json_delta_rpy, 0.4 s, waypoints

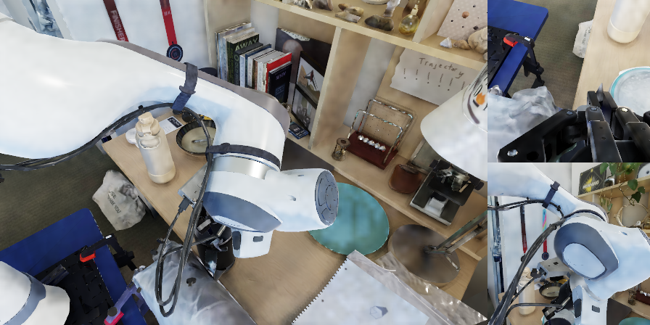R 419 -127 234, -19 71 -68, 96 28 1, 10. Camera 273 -454 744, 44 53 -72, 77 -64 0

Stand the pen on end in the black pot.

{"arm": {"position": {"x": 7.3, "y": -15.0, "z": -45.9}, "rotation": {"roll": -2.1, "pitch": 0.3, "yaw": -2.0}, "grip": 0.00}}
